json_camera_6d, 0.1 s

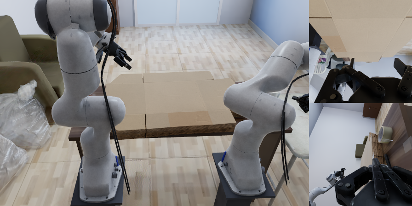R 761 -27 1322, -73 -37 58, 12 76 64, 1. L -128 -207 1318, 70 55 45, -5 -60 80, 88. Camera 895, 0 -80 -60
{"right": {"position": [0.761, -0.027, 1.322], "rotation": [0.674, -0.534, 0.511, 0.118, 0.760, 0.639], "gripper": 0.001}, "left": {"position": [-0.128, -0.207, 1.318], "rotation": [-0.708, 0.587, 0.392, -0.051, -0.596, 0.801], "gripper": 0.088}}

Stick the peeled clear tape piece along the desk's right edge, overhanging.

{"right": {"position": [0.772, 0.027, 1.361], "rotation": [0.674, -0.460, 0.578, 0.030, 0.799, 0.600], "gripper": 0.000}, "left": {"position": [-0.128, -0.207, 1.318], "rotation": [-0.708, 0.589, 0.390, -0.053, -0.595, 0.802], "gripper": 0.087}}
